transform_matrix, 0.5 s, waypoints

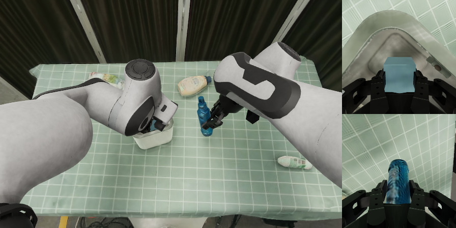R 491 -129 150, -20 45 -87, -87 32 36, 38. L 494 64 96, -3 0 -100, -87 50 3, 42. Camera 206 -19 874, 39 2 -92, 4 -100 -1
right matrix: -0.443 -0.874 -0.198 0.491 -0.834 0.322 0.448 -0.129 -0.328 0.363 -0.872 0.150; gripper: 0.038
left matrix: -0.500 -0.866 -0.029 0.494 -0.866 0.500 0.002 0.064 0.013 0.027 -1.000 0.096; gripper: 0.042

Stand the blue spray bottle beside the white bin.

right matrix: 0.129 -0.983 -0.128 0.511 -0.757 -0.181 0.627 -0.117 -0.640 0.015 -0.768 0.098; gripper: 0.000
left matrix: -0.500 -0.866 -0.003 0.493 -0.866 0.500 0.004 0.065 -0.002 0.005 -1.000 0.109; gripper: 0.010
